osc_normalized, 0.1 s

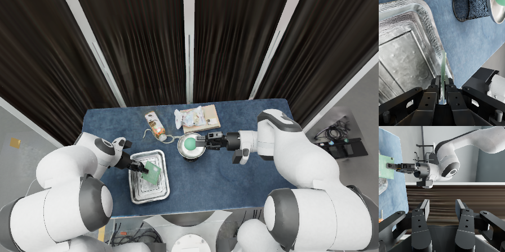R 415 -54 308, 6 100 0, 1 0 100, 43. L 369 202 106, -20 -65 -73, -21 -70 68, 5. Camera 50 -4 1171, 45 -1 -89, -5 -100 -1

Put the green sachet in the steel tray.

[0.000, 0.000, 0.000, 0.000, 0.000, 0.000, 0.01, 0.000, 0.000, 0.000, 0.002, 0.005, 0.000, 0.99]
